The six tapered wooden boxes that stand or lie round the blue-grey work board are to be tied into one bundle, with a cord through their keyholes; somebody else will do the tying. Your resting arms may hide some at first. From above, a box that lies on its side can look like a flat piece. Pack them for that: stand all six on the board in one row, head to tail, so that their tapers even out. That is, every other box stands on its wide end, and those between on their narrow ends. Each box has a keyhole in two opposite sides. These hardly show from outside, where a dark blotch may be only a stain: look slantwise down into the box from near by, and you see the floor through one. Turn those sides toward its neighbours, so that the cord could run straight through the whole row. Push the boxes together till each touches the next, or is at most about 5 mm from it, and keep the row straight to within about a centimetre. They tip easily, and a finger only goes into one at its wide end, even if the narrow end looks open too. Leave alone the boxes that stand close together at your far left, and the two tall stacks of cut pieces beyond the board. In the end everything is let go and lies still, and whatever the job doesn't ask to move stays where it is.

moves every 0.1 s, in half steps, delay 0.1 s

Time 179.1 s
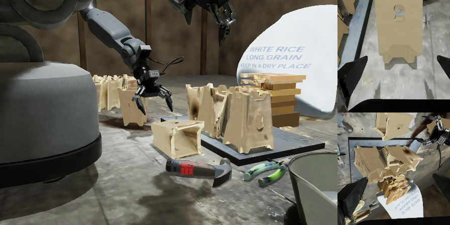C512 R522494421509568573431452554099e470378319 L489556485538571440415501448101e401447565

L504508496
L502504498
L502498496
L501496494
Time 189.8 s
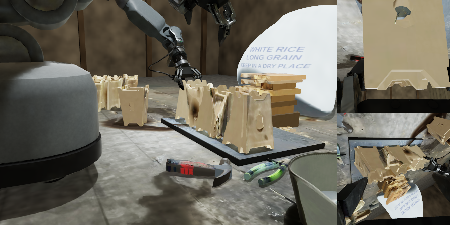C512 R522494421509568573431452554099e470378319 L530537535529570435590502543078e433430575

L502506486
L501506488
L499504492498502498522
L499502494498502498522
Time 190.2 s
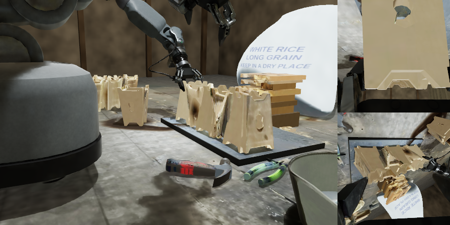C512 R522494421509568573431452554099e470378319 L531538533529571435590502543078e433431574

L500504498500500500520
L498504502500500502507
L498504500
hold
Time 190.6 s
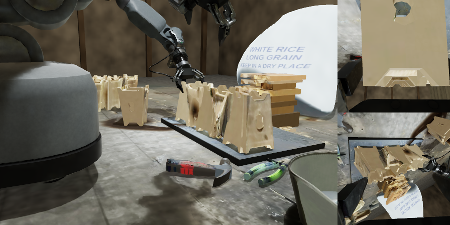C512 R522494421509568573431452554099e470378319 L531538532529570434591503542099e434431574

hold
hold
hold
hold
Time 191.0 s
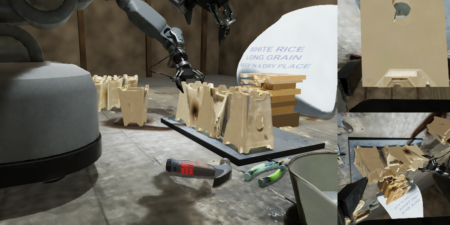C512 R522494421509568573431452554099e470378319 L531538532529570434591503542099e433431574

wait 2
L490480519
L482460536
L477436559
L475424563
L463436545502492500460
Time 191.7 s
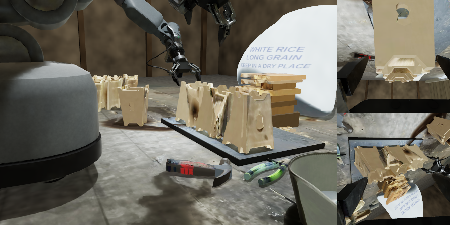C512 R522494421509568573431452554099e470378319 L527530540528570434591503542099e428426578

L448452524504484504460
L446468502501486506460
L441478499500486504472
L432488506501484506484
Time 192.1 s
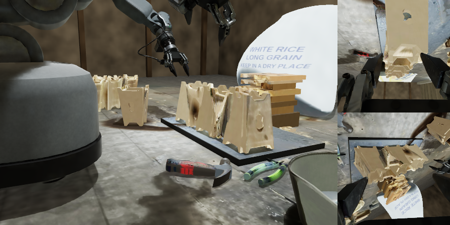C512 R522494421509568573431452554099e470378319 L519522547532572438587504550058e416418582

L421490511501482508492
L448494502501488506500
L446496502503488506500
L438496507503482506500
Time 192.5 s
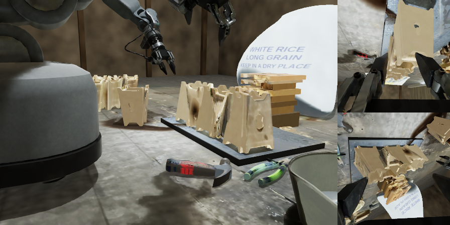C512 R522494421509568573431452554099e470378319 L506520550537574444579506561042e401410584

L419500513503478510500
L446500502501488506500
L450498500501486506500
L439500509503478508500
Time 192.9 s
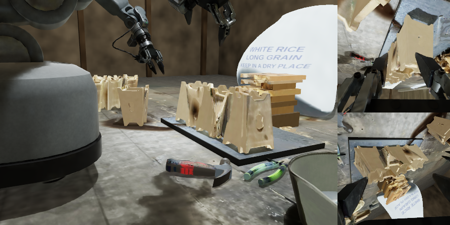C512 R522494421509568573431452554099e470378319 L495520553540577450571508570042e391404583

L427502512503478510500
L430502506501476510500
L429502510503470512500
L442504505503478510500
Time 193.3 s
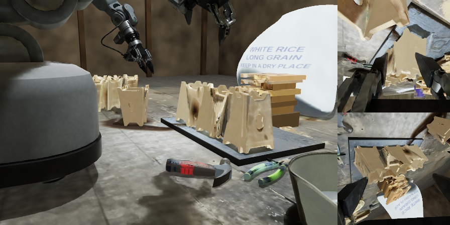C512 R522494421509568573431452554099e470378319 L484520557543580458559510580042e382398581

L446504500503478510500
L446504506503472510500
L452506503501480508500
L464508498501482508500
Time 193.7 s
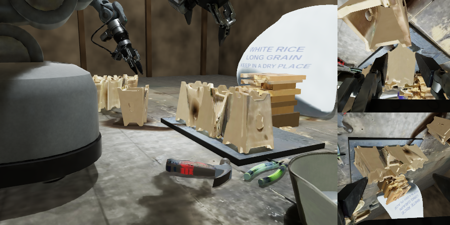C512 R522494421509568573431452554099e470378319 L472522561545584470540511591042e375390578

L466510504503478508500
L462510502503480510500
L472512499503482508500
L482512498503484506500
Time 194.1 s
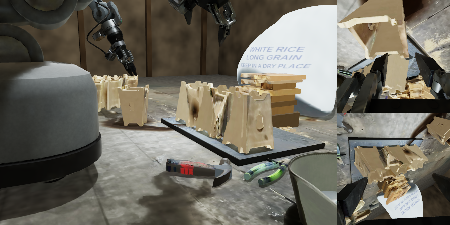C512 R522494421509568573431452554099e470378319 L466524563544587479526510596042e373388577

L481514496501486508500
L486512498501488506500
L494512497500486504500
L497514494501484506500
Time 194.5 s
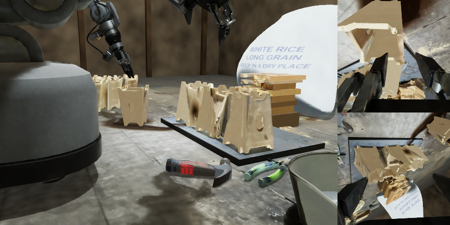C512 R522494421509568573431452554099e470378319 L463526564543589485515510598042e373388577

L499516492503484508500
L499510492500492504500
L497504490
L496500498
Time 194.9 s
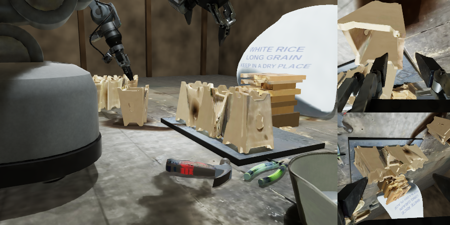C512 R522494421509568573431452554099e470378319 L463529564541590489506509599042e374390578

hold
hold
hold
hold
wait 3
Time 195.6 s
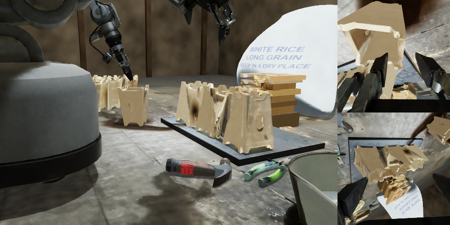C512 R522494421509568573431452554099e470378319 L462529564541590489506509599042e375390578

hold
L510524497500502500500
L520548496500506500500
L528564495
L528568499
L522556499
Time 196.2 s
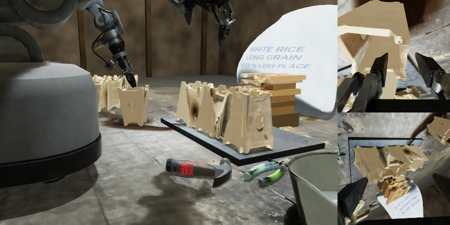C512 R522494421509568573431452554099e470378319 L467538562541590487509510599042e380397580

L514540502
L511530505
L508518501502500500460
L504508502502500500460
